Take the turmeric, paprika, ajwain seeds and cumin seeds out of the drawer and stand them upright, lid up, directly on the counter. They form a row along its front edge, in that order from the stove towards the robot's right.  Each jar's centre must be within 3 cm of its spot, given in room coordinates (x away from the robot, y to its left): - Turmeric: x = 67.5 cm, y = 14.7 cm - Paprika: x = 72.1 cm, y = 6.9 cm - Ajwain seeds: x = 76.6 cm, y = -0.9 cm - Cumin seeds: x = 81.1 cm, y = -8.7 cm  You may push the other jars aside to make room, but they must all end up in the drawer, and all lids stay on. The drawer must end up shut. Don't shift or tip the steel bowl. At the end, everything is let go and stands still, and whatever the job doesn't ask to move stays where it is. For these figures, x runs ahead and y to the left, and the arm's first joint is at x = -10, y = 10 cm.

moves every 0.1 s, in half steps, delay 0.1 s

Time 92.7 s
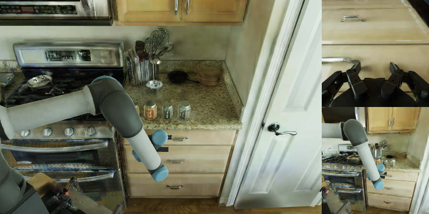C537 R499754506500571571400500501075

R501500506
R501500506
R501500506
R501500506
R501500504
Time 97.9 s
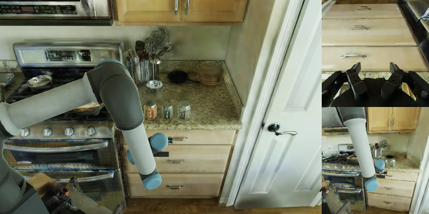C537 R499737482500571571400500501075

hold
hold
hold
hold
hold
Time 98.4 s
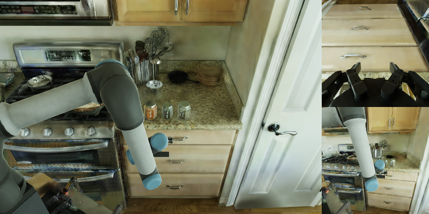C537 R499737482500571571400500501075

hold
hold
hold
hold
hold
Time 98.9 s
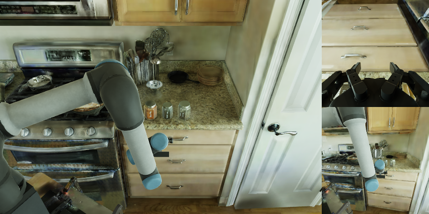C537 R499737482500571571400500501075

done
